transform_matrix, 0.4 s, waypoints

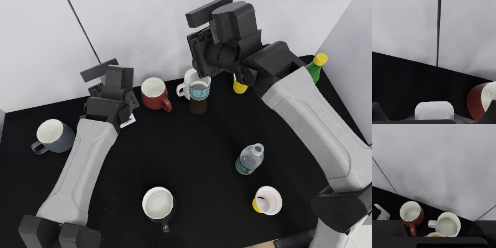R 525 -144 265, 79 24 -56, 29 -96 -1, 28. L 558 100 114, 72 18 -67, 23 -97 -1, 50. Camera 152 1 749, 41 -12 -90, -28 -96 0
right matrix: 0.538 0.288 0.792 0.525 0.157 -0.958 0.241 -0.144 0.828 -0.005 -0.561 0.265; gripper: 0.028
left matrix: 0.650 0.233 0.723 0.558 0.145 -0.972 0.183 0.100 0.746 -0.014 -0.666 0.114; gripper: 0.050

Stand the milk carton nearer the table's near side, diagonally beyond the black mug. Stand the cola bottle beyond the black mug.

right matrix: 0.527 0.287 0.800 0.524 0.156 -0.958 0.241 -0.145 0.835 -0.002 -0.550 0.270; gripper: 0.000
left matrix: 0.647 0.231 0.727 0.557 0.140 -0.973 0.184 0.102 0.750 -0.018 -0.662 0.118; gripper: 0.009
